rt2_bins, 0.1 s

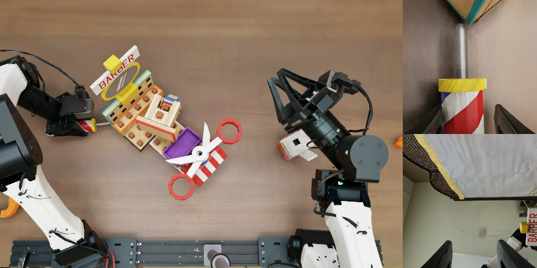R 301 -146 347, 72 66 20, 6 23 -97, 38. L 321 307 24, -15 -50 -85, -97 -9 23, 41. Camera 32 -2 896, 29 -1 -96, 0 -100 1

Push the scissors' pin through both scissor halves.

0 128 128 128 128 128 128 152 130 129 127 129 125 128 143
